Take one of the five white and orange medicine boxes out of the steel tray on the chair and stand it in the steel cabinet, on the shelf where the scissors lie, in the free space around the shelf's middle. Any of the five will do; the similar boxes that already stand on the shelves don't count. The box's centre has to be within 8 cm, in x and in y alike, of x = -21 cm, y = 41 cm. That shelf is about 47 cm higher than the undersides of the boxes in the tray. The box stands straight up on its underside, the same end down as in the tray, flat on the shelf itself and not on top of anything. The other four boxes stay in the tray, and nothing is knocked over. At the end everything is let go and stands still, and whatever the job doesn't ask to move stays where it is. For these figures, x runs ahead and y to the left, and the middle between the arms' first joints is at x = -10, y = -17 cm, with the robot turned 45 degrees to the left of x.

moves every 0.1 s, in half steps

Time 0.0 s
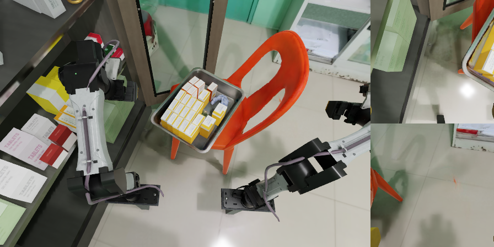C562 R641651351504557582600501494094 L447650360503587548600499495094

R488468505503502500500 L511506515505510497500
R474438509506502500500 L522512530511520494500
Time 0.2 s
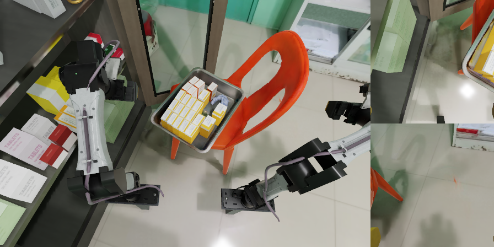C562 R641651351504557582600502493094 L447651362504587549600499494094

R451388511511506496500 L540518545518534489494
R432344515518506492500 L556518551522544487494
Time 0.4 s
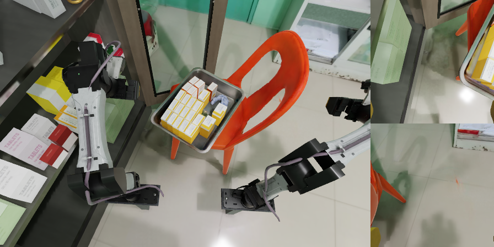C562 R638645352504556583600503493094 L449653366509584553599497487090

R406324508522508493493 L566518549526552485493
R389318499524508494493 L573516544527556487495
